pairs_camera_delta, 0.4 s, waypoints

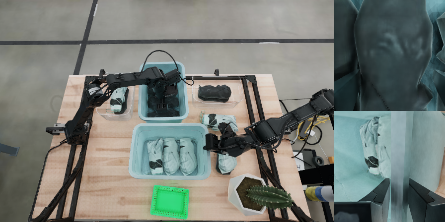R 166 156 762, -67 28 68, 74 29 61, 16. L -21 -51 1005, 13 41 90, 5 91 -42, 72. Camera 934, -1 -41 -91

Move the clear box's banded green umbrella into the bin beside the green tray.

R: rotation rx=+0.1 ry=-0.1 rz=+0.0 grip=-16 | L: position x=-10 y=-19 z=-42 rotation rx=-0.2 ry=-0.8 rz=-0.8 grip=-1
